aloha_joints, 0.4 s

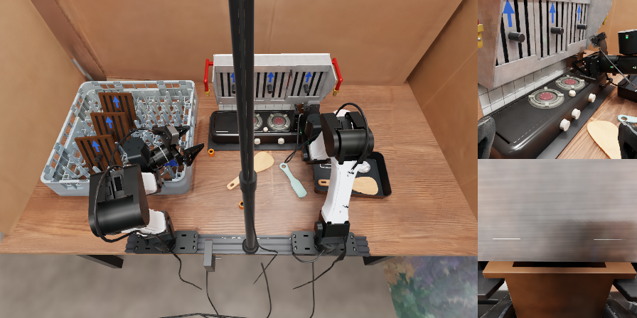R joints 3 120 41 65 2 1, 499 -229 103, 98 2 -19, 2 -100 0, 44. L joints 14 77 13 62 69 3, 290 166 208, 59 -81 0, -81 -59 0, 81. Camera -196 12 880, 52 1 -86, 1 -100 -1
[0.252, 1.350, 0.223, 1.089, 1.204, 0.044, 0.93, 0.058, 2.099, 0.719, 1.139, 0.042, 0.019, 0.50]

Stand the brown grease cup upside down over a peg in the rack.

[0.252, 1.350, 0.223, 1.089, 1.204, 0.044, 0.94, 0.072, 2.076, 0.662, 1.186, 0.055, 0.020, 0.35]
